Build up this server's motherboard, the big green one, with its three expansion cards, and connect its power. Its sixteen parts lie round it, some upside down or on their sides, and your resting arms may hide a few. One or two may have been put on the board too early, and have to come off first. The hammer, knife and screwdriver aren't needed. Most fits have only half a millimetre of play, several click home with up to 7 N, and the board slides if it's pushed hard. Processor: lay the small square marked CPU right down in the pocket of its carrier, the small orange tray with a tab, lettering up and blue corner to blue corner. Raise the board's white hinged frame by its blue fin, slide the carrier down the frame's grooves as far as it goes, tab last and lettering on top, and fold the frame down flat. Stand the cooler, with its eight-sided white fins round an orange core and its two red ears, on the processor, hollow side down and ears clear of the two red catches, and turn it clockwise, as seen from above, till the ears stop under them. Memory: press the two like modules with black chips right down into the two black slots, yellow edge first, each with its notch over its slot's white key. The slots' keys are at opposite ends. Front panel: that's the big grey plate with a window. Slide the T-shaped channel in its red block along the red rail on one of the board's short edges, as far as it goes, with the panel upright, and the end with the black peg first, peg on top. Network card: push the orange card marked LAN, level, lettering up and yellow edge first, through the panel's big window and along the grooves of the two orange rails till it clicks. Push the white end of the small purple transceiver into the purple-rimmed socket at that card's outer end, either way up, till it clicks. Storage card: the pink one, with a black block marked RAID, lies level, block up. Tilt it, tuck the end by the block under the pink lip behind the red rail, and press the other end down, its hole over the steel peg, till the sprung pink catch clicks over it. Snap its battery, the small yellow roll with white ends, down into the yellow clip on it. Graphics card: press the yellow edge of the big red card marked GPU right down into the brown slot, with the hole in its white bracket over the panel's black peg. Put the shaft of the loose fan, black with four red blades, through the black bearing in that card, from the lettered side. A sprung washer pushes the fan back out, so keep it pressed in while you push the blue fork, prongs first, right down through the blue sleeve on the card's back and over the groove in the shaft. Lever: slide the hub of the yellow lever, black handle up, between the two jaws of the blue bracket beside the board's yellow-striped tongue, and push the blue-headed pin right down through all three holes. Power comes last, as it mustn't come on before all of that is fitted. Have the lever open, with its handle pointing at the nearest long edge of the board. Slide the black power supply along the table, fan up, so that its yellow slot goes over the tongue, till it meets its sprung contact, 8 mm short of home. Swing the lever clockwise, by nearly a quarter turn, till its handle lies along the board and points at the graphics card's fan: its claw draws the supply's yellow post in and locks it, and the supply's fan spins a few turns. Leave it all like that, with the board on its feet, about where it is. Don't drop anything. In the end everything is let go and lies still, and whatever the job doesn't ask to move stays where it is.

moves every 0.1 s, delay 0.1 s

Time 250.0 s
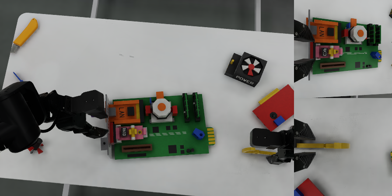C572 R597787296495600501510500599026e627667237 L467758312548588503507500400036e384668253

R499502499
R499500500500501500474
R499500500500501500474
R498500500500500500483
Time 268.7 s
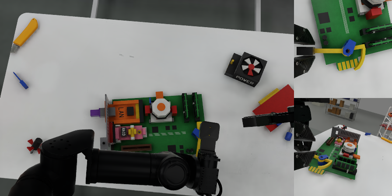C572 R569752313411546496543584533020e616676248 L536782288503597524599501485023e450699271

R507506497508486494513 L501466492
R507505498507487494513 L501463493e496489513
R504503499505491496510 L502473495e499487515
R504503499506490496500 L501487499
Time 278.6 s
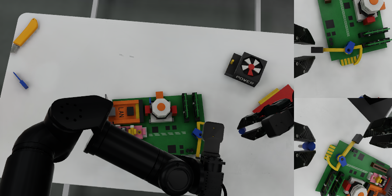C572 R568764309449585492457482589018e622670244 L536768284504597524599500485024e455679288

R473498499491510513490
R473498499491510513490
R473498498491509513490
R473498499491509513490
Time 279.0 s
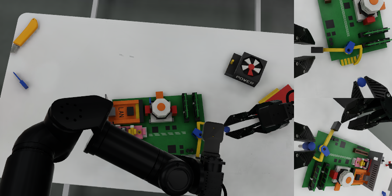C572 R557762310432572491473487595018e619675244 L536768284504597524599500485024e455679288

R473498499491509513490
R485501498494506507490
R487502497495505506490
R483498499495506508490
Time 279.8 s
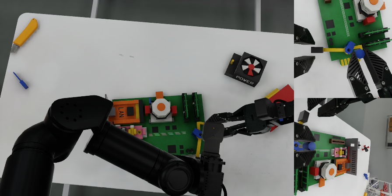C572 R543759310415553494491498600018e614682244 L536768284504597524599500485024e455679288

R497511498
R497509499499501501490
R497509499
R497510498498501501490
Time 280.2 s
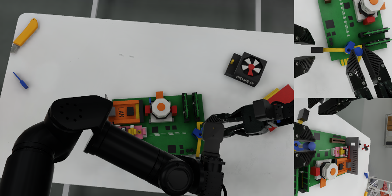C572 R542762310415552494493499600018e612684244 L536768284504597524599500485024e455679288

R497509498498501502490
R498506498
R500504499
hold
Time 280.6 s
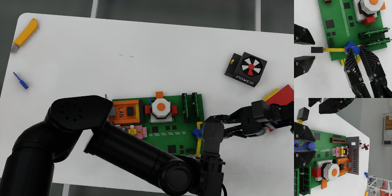C572 R541765310414550494494500600018e610686245 L536768284504597524599500485024e455679288

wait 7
R500502499500500499490
R500504499500500498490
R500506499
R501507499
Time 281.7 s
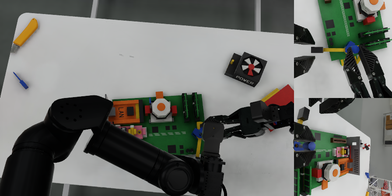C572 R541766310414551494494500600018e609687245 L536768284504597524599500485024e455679288

R501507500
R500508499
R500508499
R500507498
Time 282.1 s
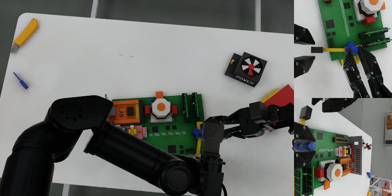C572 R541768310414551495494500600018e608688246 L536768284504597524599500485024e455679288

R501508499
R501509500
R501507500
R500507500
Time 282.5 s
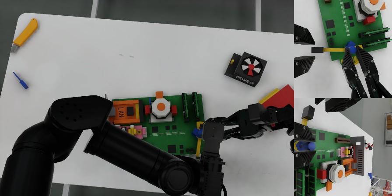C572 R541771310414551494494500600018e605690247 L536768284504597524599500485024e455679288

R500508499
R500507499
R500506500
R500507500
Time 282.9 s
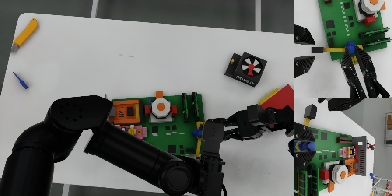C572 R541773310414551494494500600018e603691247 L536768284504597524599500485024e455679288

R501507499
R501507498
R501505498
R501503498
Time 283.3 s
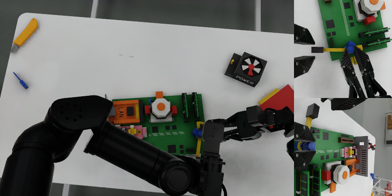C572 R541775310414551495494500600018e600692248 L536768284504597524599500485024e455679288

R501503498
R501503498
R501503498
R501503498
R501503498
R501503498
R500501499
R500500500
R500500500500500500514
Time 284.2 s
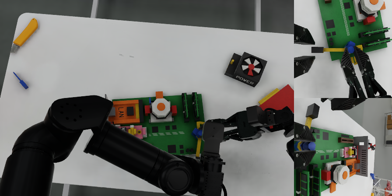C572 R541775310414551495494500600018e600692248 L536768284504597524599500485024e455679288

R500500500501500500509
R500501500501500500507
hold
hold
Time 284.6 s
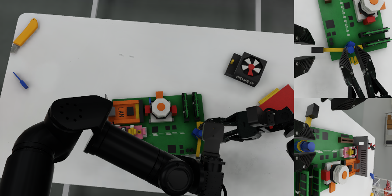C572 R541775310414551495494500600025e600692248 L536768284504597524599500485024e455679288

hold
hold
R515491501
R530482502
R539482505499503497500
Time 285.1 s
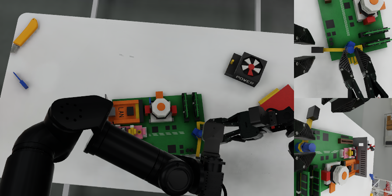C572 R544773309414551494493500600025e602691248 L536768284504597524599500485024e455679288

R536484507498505495500
R524487505499504496500
R520493506498506493520
R520497507495510489520
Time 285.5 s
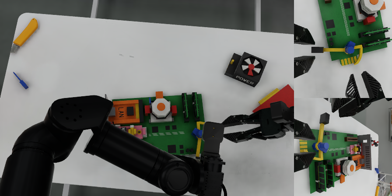C572 R557769311417556498500503600028e613684243 L536768284504597524599500485024e455679288

R522497506495511488515
R521497504495510488506
R520498504495510488500
R521497506495510488500
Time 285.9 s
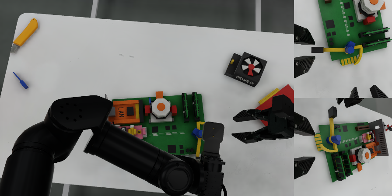C572 R567769313429570506518510598045e622676239 L536768284504597524599500485024e455679288

R521498506495510488500
R521498507495511488500
R521497506495511488500
R521497506496511488500
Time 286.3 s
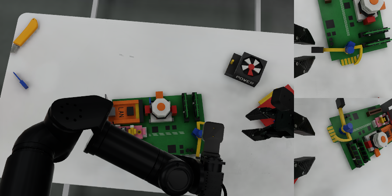C572 R576770315444583510536513592045e626670237 L536768284504597524599500485024e455679288

R522497507496511488500
R522497507495511488500
R521497508495511488500
R519497509495510489500e494503510
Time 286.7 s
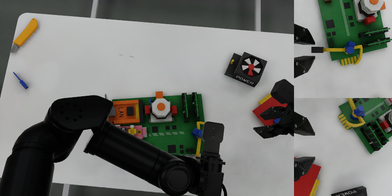C572 R587771316463592511554512584045e626667239 L536768284504597524599500485024e455679288

R519497509496510489500e492505512
R520497508496512488500
R520498507495512488500
R519497510495511489500
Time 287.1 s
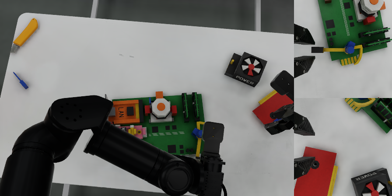C572 R596771318481598508568507573045e623669244 L536768284504597524599500485024e455679288

R522498509495511488500
R521499508496510488500
R512499506497507493500
R506505504499503497500
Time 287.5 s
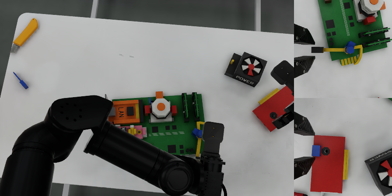C572 R604771321497600502579501562045e618670251 L536768284504597524599500485024e455679288

R505509503
R503511501499501499500
R502510499
R501508500500501499500
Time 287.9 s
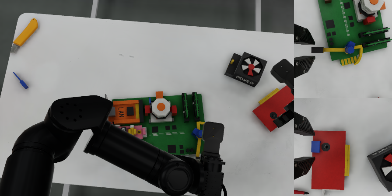C572 R605774322500600502580499560045e615672254 L536768284504597524599500485024e455679288

R502508500
R501508500499501499500
R502507501
R501505500
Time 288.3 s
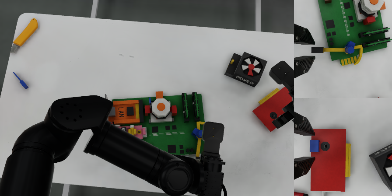C572 R606777322501600501581498559045e614673254 L536768284504597524599500485024e455679288

hold
hold
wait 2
R499510500500501499500
R498520500
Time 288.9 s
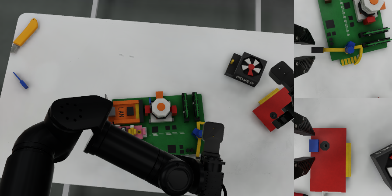C572 R606778322502600501581498559045e613674255 L536768284504597524599500485024e455679288

R498519498
R501513498
R502506500
R500503499
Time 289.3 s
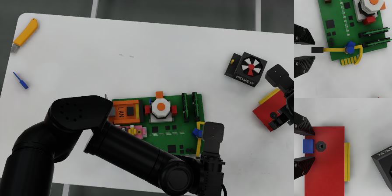C572 R606784322502600501581498558045e610677256 L536768284504597524599500485024e455679288

R500500499500500500473
R500500500500500500473
R500500500500500500479
R501500500500500500489
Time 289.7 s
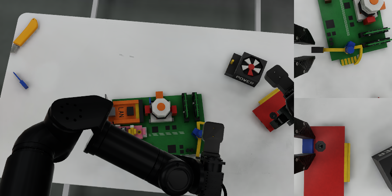C572 R606784322502600501581498558030e610677256 L536768284504597524599500485024e455679288

R501500500500500500489
R500500500500500500489
R500489500
R500477500
R500465502
R499459505
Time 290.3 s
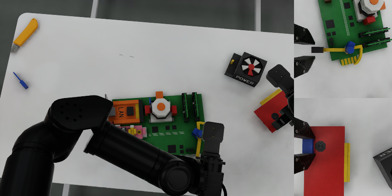C572 R606779320503600500581498558030e612675255 L536768284504597524599500485024e455679288

R499473505
R499489505
R500498501
hold
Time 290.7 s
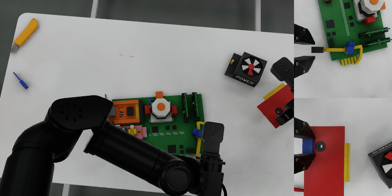C572 R606771322502600501581498558030e615671254 L536768284504597524599500485024e453678288

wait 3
R486492500501499503490 L491490505501501498507
R472486499501499506490 L483480510501502496507
R466483500502498508490 L478475515502502495506
R480490500501499505490 L488483510502502496500
R484490499502500507490 L488481508502503494500
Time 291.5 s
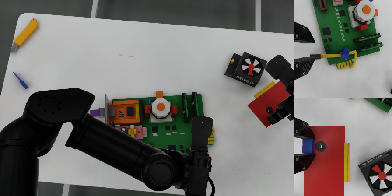C572 R596766321494600502580504560030e616670253 L530761288509596526598496482030e444674291

R478487498502500511490 L485475510503504492500
R477484500503499512490e511492491 L480472514504504491500e459476503
R476483500503500513490e511491490 L482471512504505489500e455476498
R479482501504501513490 L479471512505506489500
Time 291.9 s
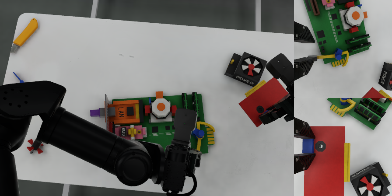C572 R587761320479598504578515560030e619669250 L525751292523593529596484476030e430668291

R484486502503501511490 L483478510504504492500
R483487499502503512490 L482479510504505490500
R477483499503504516490 L480477511505507487500
R477482500504506517490 L474482514505506486500
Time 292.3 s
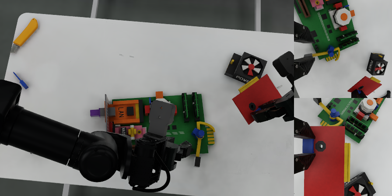C572 R578754320461592509576527559030e623667245 L519741296540586532589471466030e412660286

R479484499503507517490 L476487513505507486500
R482486499501508515490 L477509511504505490500
R485488499500508513490 L481527509503503493500
R489491500501506510490 L485531504501501497500
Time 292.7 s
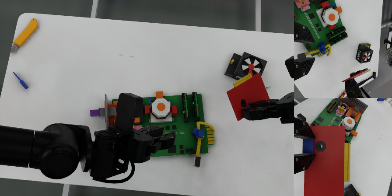C572 R569747320442580516574543552030e626668238 L512739301559574533579457455030e395656275

R488491500500508511490 L490518502e495509491
R483487500499510514490 L496506501e497506495
R483487499498511514490 L498501502
R485489499498512513490 L499500502
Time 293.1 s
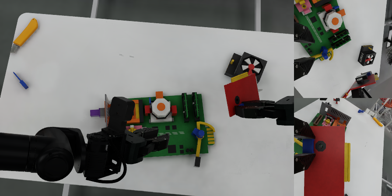C572 R563741320431568524570557543030e627670233 L509745301560573533578456455030e393659272

R484489499497513513490
R484490498496513513490
R485490498495512512490
R485491498494512512490
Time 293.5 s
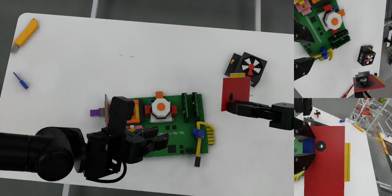C572 R556736320424555534565571527030e628671226 L509745302560573533578456455030e393659272

R485491498493513512490
R485492498492513511490
R486493497491512510490
R486492498491512511490
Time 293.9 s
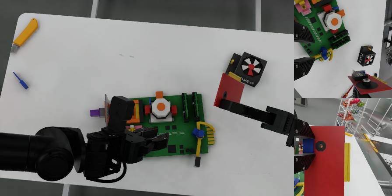C572 R550732320423547543555583508030e628673221 L509745302560573533578456455030e393659272

R486493498490512510490
R485495497489512510490
R484494497489511510490
R484494497489511510490
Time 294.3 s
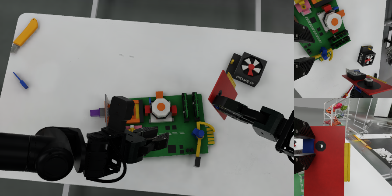C572 R544729320425542551541590486030e628675217 L509745302560573533578456455030e393659272

R485494498488510510490
R485496497487509509490
R485497498487509509490e491515491
R484496498487509510490e490516491
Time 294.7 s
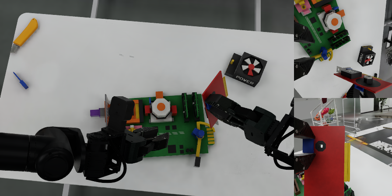C572 R539727320427542554526590465030e626678214 L509745302560573533578456455030e393659272

R485497498486509510490
R485499498486508509490
R484500498486507510490
R484501498486507510490
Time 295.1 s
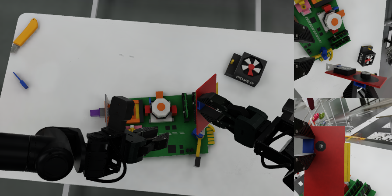C572 R533726319428543555508583445030e622684212 L509745302560573533578456455030e393659272

R484504498485506510490
R483506497485505510490
R484513498485504510490e476525496
R483516499486504510490e471529495
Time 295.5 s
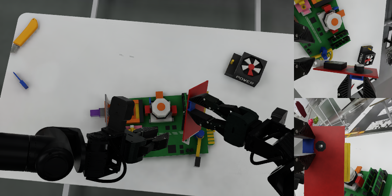C572 R527728319426545551493569428030e618690211 L509745302560573533578456455030e393659272

R491512500491504507490
R495512500495502504490
R497515500496501502490
R495516499497500502490e481515495
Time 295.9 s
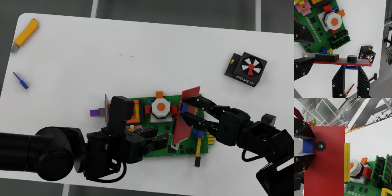C572 R523734319425544549484559421030e610697210 L509745302560573533578456455030e393659272

R495511499498500502490e479516493
R497510500497502503490
R499509500
R498508499
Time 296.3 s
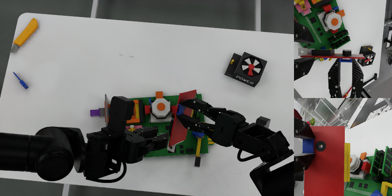C572 R522738319424544548482557420030e604701209 L509745302560573533578456455030e393659272

R497508499498500501490e486509496
R496508499e483511495
R498506500
R500504500
